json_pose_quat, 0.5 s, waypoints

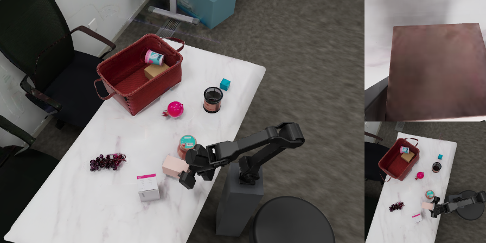R 276 15 77, 62 -13 -78, 30 95 8, 55. Camera 229 579 1298, 5 -55 -84, -100 -9 0
{"arm": {"position": [0.276, 0.015, 0.077], "rotation": [0.335, 0.154, 0.930, -0.014], "gripper": 0.055}}

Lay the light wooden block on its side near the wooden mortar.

{"arm": {"position": [0.252, 0.020, 0.058], "rotation": [0.335, 0.097, 0.937, -0.033], "gripper": 0.014}}
